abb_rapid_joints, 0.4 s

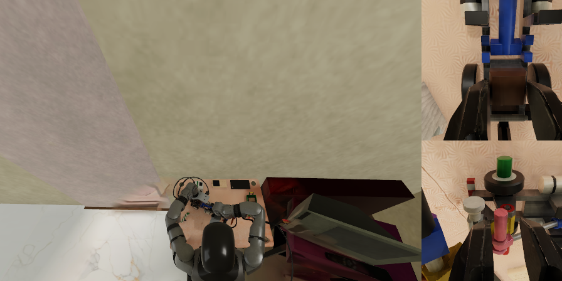R joints -97 -32 95 -14 -3 26 68, 247 -17 92, 12 -6 -99, 39 92 -1, 21. L joints -80 43 -80 41 -10 -4 -72, 331 112 58, -10 -23 -97, -92 39 1, 27. Camera -55 50 1145, 64 0 -77, 2 -100 2
T_ROB_R: MoveAbsJ [-97.3,-31.9,94.9,-14.0,-2.7,25.6,67.9], vmax, fine, tool0;
T_ROB_R: g_MoveTo 21.3;
T_ROB_L: MoveAbsJ [-79.8,42.6,-79.5,40.5,-10.0,-3.7,-72.0], vmax, fine, tool0;
T_ROB_L: g_MoveTo 27.3;

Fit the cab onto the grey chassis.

T_ROB_R: MoveAbsJ [-101.5,-34.4,91.3,-17.5,0.9,26.4,72.1], vmax, fine, tool0;
T_ROB_R: g_MoveTo 21.7;
T_ROB_L: MoveAbsJ [-80.9,43.5,-79.1,40.0,-10.4,-3.6,-73.4], vmax, fine, tool0;
T_ROB_L: g_MoveTo 38.4;
